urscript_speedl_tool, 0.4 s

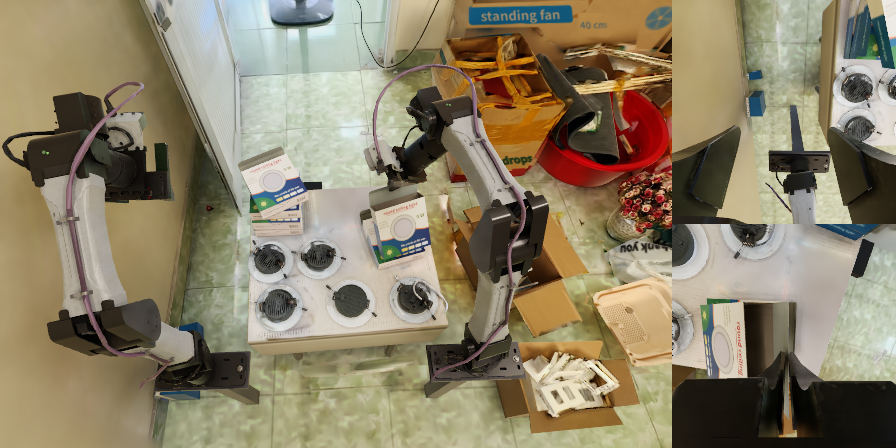R 108 773 526, -63 77 -10, -31 -14 94, 4. L -384 656 433, -2 87 49, 100 0 3, 87. Camera 962, -2 87 49, 100 2 0

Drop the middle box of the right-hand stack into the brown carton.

speedl(in_tool([0.096, -0.038, -0.113, -0.16, 0.00, -0.15]), a=5) # right
rq_move(254) # right
speedl(in_tool([0.000, 0.000, 0.000, 0.00, 0.00, 0.00]), a=5) # left
rq_move(0) # left
